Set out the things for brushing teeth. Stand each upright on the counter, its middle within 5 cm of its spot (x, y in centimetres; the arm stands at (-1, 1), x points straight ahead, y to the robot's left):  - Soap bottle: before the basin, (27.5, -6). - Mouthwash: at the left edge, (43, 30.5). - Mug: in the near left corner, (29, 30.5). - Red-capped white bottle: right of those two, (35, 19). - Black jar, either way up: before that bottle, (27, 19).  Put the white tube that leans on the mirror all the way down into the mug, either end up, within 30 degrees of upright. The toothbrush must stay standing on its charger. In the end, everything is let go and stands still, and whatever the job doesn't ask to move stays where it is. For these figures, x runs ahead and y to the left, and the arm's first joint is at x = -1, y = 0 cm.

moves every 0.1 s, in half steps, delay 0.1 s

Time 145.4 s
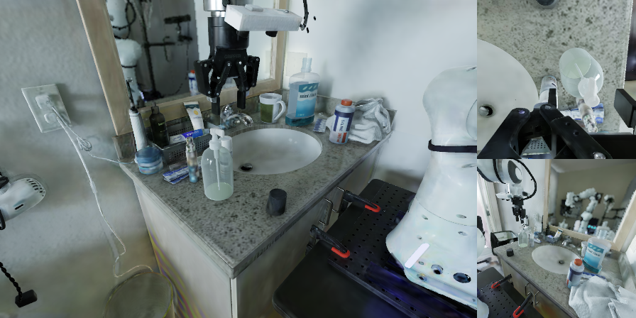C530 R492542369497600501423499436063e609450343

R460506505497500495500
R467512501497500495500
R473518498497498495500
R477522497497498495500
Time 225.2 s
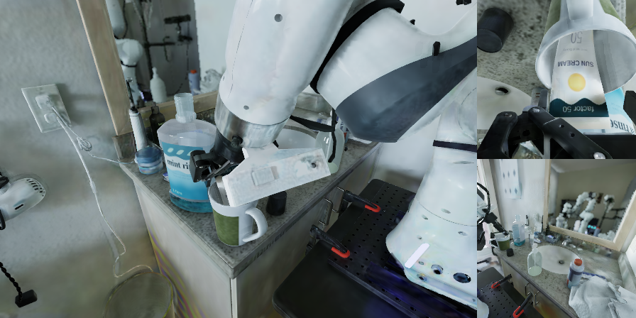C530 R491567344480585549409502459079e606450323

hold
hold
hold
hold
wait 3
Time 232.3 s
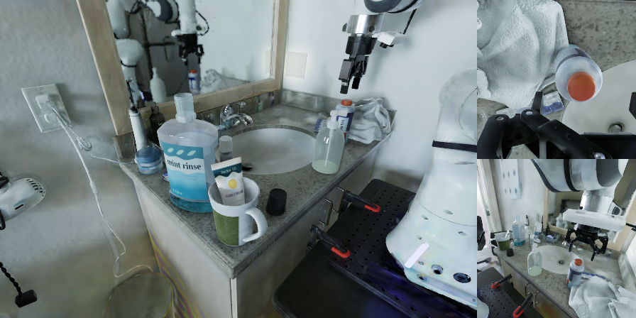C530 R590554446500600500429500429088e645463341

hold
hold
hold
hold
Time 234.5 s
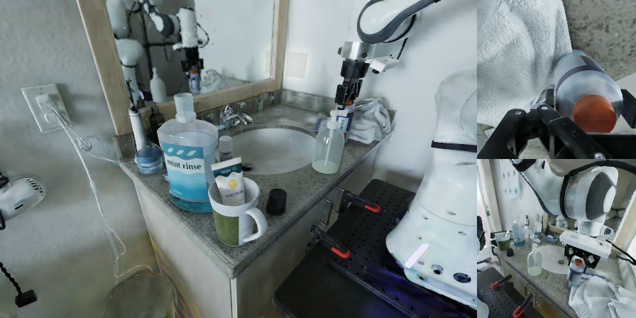C530 R590570446500600500429500430059e642461346

R501506496500500500460
R503508493500500500460
R503508493500500500460
R503508493500500500460
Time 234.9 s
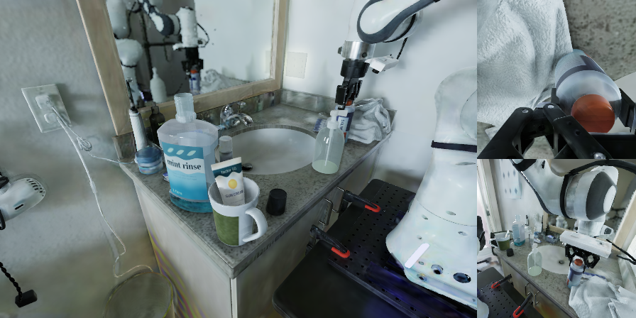C530 R590570446500600500429500430058e642461346

R503508493
R503508493
R503508493
R503508493
R503486493
R503466493
R503446493
R503426493
R503434495
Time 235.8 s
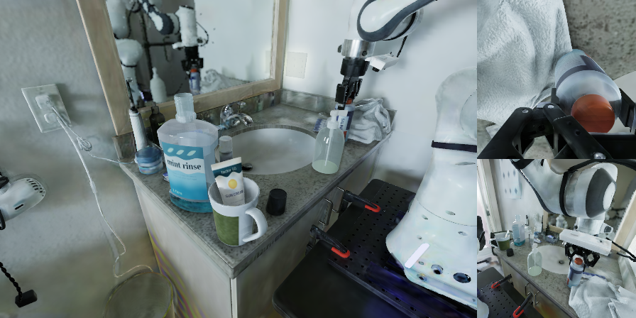C530 R589567446501600501429501429058e643461345

R503448495
R503466493
R502474491
R502476491
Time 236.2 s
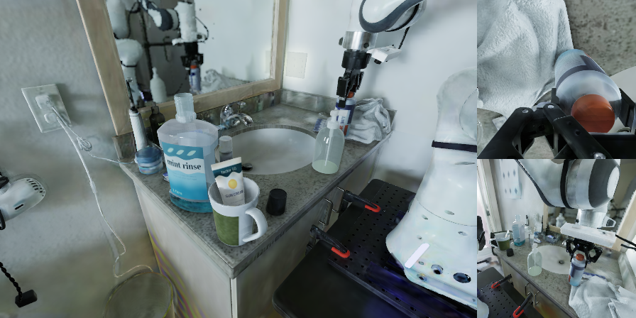C530 R590564446501600502429502430058e644462344

R502476491
R501480494
R501486496
R500494498
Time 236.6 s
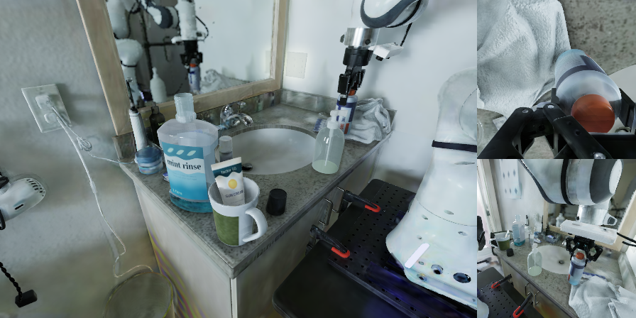C530 R590561446500600501428501430058e645462343

hold
hold
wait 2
R481498490500492498490
R461494480500486498490
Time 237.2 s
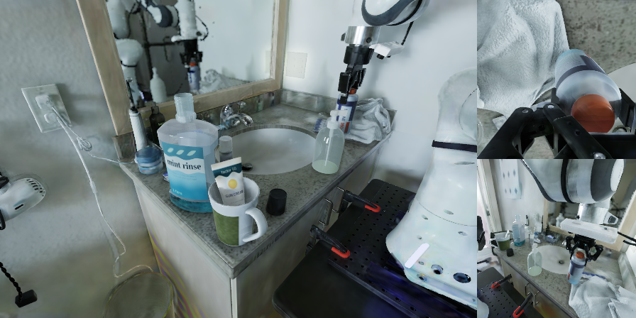C530 R590560445500600500428500430058e645463342

R437488467500480500490
R420488457500476500490
R415490450498472500490
R414492446498472502490
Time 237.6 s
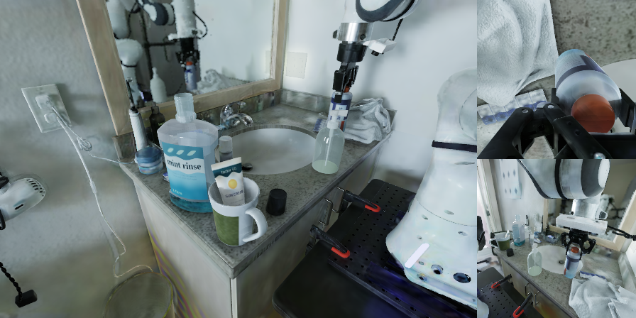C530 R580558440501600500437501423058e644462343

R416492445498472502490
R417492443498472502490
R419494443498472502490
R419494441500472502490
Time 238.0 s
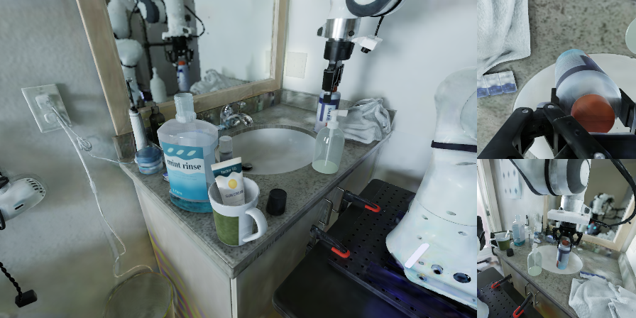C530 R569556434501600500446500416058e644462344

R420496438500472502490
R420496438498472502490
R422498436498472502490
R424498435498472502490e491496514
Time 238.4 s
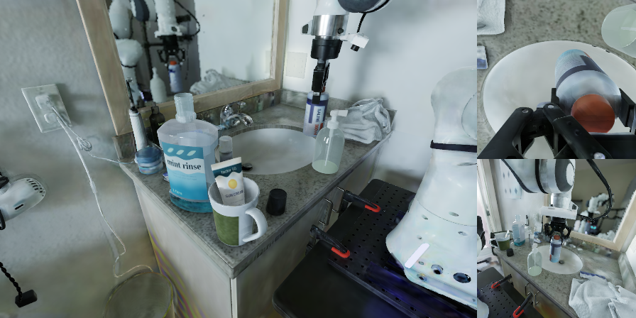C530 R557554426501600500459501409058e644462346

R425500433498472500490e489496513
R427500432500472500490
R430504434500472500490
R430506434500472500490
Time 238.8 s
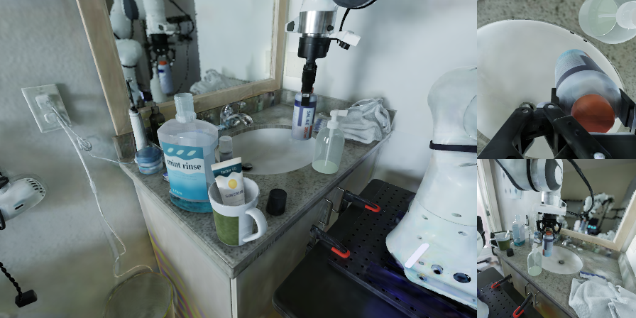C530 R545552416500600500472500404058e642461348

R432508434500470500490
R431510432500470500490
R431512432500470500490
R431512432500470500490
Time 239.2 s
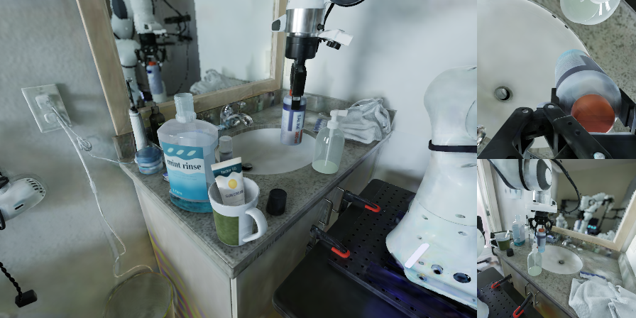C530 R535552406500600500487500401058e640461351

R431514432500472500490
R431516430500472500490
R433518429500472502490
R433520429500472502490
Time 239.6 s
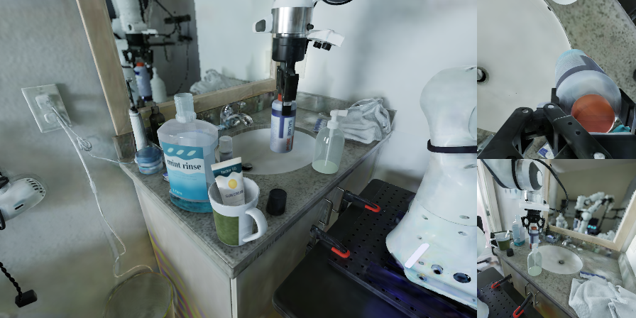C530 R525552393501600499504499400058e635459355

R435522429500472502490e452480505
R436524428500470502490e449480501
R439528430502466502490
R439532430502462502490
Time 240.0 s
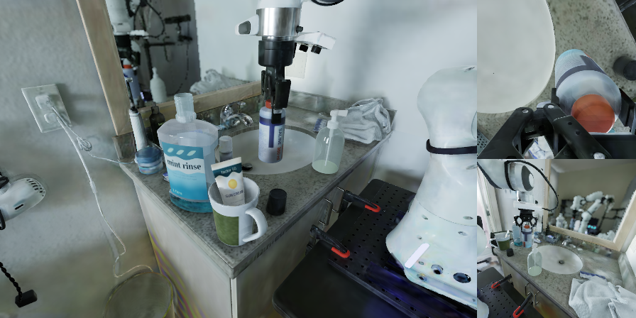C530 R516553381501600499520499402058e629457356

R442540433502470502490
R445544439500478502490
R462538459500488502490
R471546472
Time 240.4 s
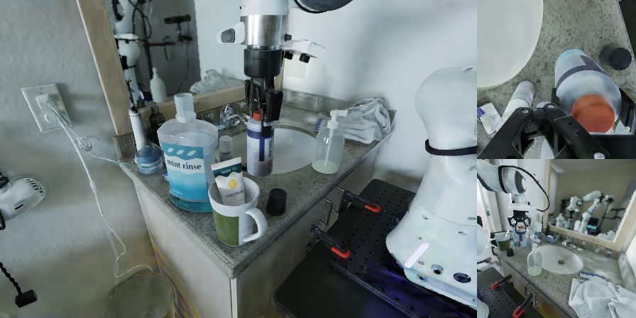C530 R509556372501600500532499405058e623455357

R477550481
R480552484
R485544489
R488542494
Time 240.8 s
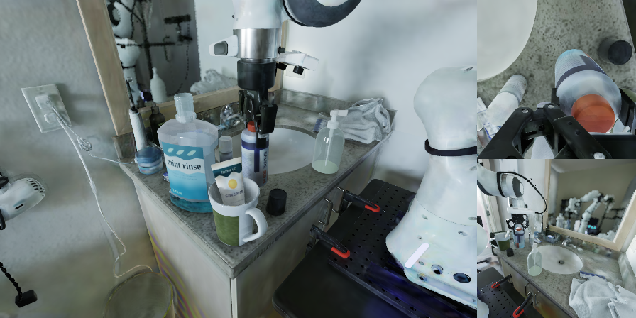C530 R507561369501600500534500406058e618454356

R491538498
R494538499
R494534499
R496534499
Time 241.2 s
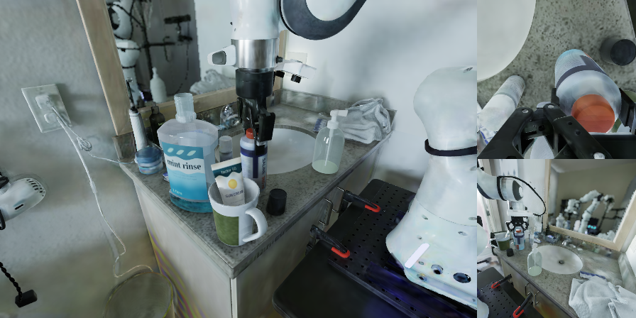C530 R506564368501600501534500406058e616453355

R494534499
R496536499
R496532499
R496526499
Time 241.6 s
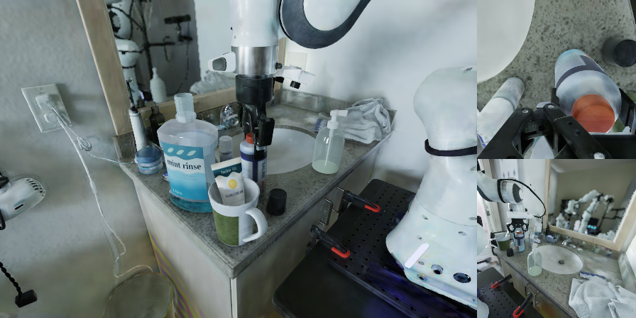C530 R506568368501600501534500406058e614452355

R496520499
R496518499
R496516499
R498514498
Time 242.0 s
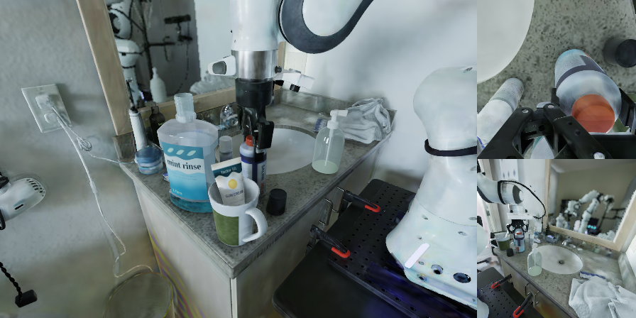C530 R506569368501600500534500406058e613452355

R498510498
R498504500500500500531
R498500500500500500531
R498498500500500500531
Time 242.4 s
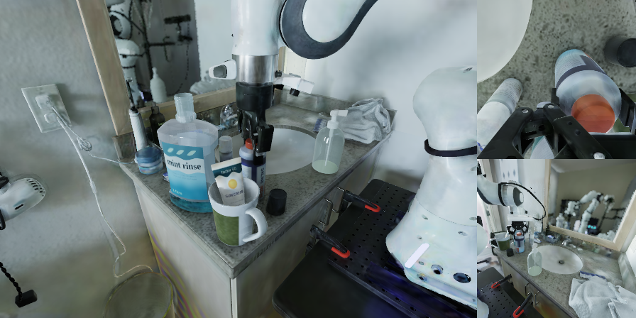C530 R506570368500600500534500406062e613452355

R500498502500500500523
R502500502500500500514
R502500502500500500506
hold
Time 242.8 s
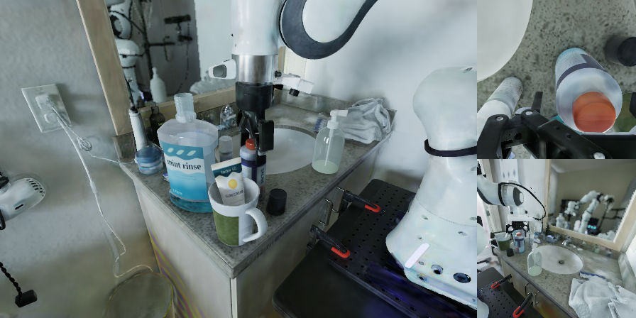C530 R505570368500600500534500406088e613452355

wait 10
R502482500
R502464500
R502442502
R502424502
R502414502
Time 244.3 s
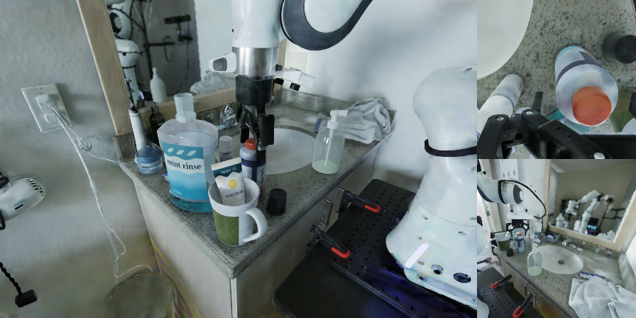C530 R505566368499600499534499406088e615453356

R504410501
R504422499
R504436499
R504460499
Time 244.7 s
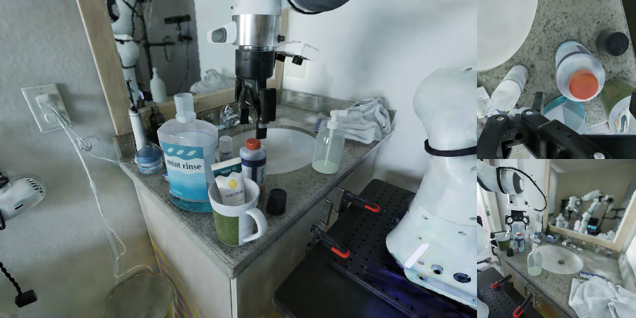C530 R505554368498600499535500406088e621455357

R503478497503504495500
R503490497503504495500
R503496497503504495500
R503496497503504495500
